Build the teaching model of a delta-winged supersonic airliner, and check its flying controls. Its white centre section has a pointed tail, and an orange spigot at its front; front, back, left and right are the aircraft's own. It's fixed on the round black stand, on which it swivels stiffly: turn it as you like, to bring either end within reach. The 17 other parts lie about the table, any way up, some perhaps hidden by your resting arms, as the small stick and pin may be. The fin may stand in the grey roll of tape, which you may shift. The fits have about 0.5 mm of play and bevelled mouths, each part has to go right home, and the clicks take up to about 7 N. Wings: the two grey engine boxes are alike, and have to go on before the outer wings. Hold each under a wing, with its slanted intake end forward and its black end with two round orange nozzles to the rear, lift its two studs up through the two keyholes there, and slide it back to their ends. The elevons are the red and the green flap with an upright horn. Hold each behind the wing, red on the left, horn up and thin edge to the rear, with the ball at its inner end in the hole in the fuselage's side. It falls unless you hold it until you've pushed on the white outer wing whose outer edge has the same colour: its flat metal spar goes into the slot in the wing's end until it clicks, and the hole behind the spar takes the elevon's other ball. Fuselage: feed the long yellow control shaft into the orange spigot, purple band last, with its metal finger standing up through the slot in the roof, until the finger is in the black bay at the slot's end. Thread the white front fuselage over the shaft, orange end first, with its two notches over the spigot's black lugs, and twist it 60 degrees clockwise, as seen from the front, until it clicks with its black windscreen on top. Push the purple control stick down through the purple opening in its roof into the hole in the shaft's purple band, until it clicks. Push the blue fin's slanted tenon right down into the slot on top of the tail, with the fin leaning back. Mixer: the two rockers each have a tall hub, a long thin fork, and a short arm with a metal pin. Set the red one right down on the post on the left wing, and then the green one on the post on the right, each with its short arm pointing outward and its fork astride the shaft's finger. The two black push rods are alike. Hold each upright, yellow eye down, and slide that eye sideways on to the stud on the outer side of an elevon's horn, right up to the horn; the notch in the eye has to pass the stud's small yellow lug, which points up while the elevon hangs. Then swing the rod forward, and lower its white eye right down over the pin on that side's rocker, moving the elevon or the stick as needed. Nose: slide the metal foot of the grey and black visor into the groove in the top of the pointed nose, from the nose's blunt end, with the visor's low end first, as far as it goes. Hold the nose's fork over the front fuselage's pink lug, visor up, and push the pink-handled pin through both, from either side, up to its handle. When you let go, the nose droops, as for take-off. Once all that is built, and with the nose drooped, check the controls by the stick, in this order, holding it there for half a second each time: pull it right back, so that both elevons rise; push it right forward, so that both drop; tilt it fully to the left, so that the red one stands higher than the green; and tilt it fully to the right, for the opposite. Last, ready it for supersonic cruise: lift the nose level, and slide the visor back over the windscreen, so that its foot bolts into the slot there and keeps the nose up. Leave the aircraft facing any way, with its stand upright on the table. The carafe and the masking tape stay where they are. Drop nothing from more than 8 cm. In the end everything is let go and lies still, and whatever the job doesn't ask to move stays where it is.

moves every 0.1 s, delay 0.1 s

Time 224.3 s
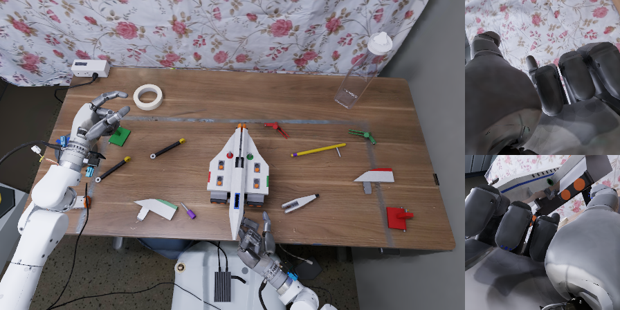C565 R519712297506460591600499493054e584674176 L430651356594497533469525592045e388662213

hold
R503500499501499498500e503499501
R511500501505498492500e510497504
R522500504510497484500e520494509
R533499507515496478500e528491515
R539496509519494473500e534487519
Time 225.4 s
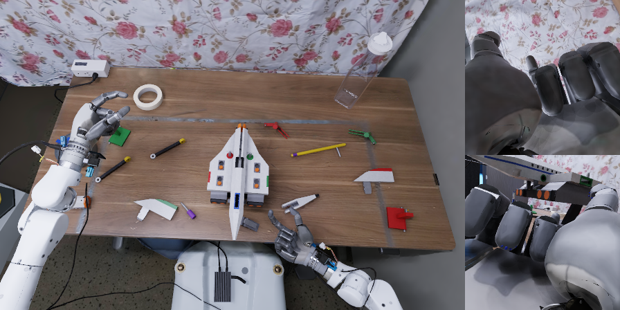C565 R543710299448438559576435498055e605664188 L430651356594497533469525592045e388662213

R527491508513492483500e519483517
R517494506508495490500e511489511
R508497504503498495500e505495505
R503498502
R501498501
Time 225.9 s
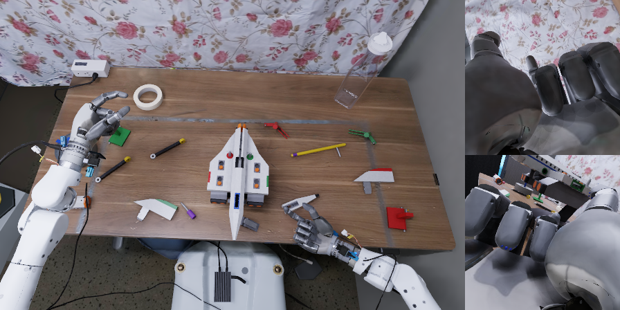C565 R551708301434442547564423496055e612658193 L430651356594497533469525592045e388662213

hold
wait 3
R502501501501499498500e501499502
R509503505506498492500e503497504
R518504510512497483500e506493507
R528502517517496477500e509490509
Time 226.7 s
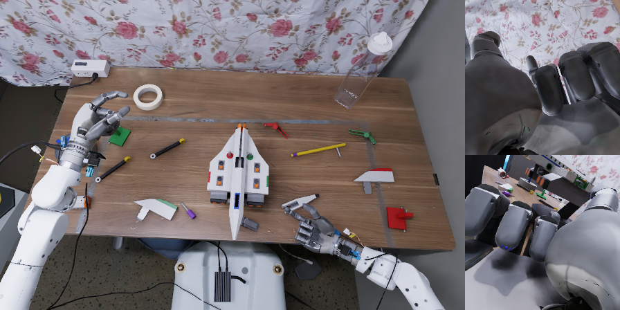C565 R554710301425448540554416492055e613657195 L430651356594497533469525592045e388662213

R533499519520493473500e510488512
R535497521521492472500e510487513
R535493522520492473500e510486512
R532492519518491475500e509487511
R525491515514492480500e507489509
